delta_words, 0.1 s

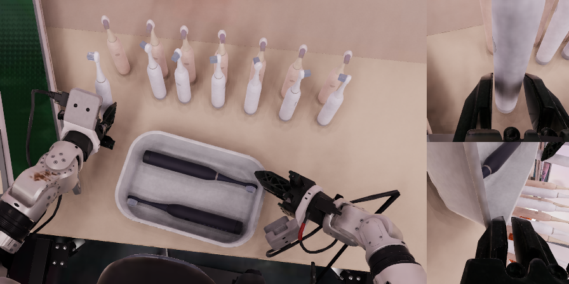R 79 896 197, -77 37 52, -31 -93 20, 6. L -188 890 324, 26 53 81, 94 4 -33, 24. Camera 972, 0 96 28, 100 0 0

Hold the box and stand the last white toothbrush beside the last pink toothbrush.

R down 5 near 4 tipnear 1 open 2 L left 2 up 2 away 5 tipaway 4 ccw 4 tipright 1 close 24
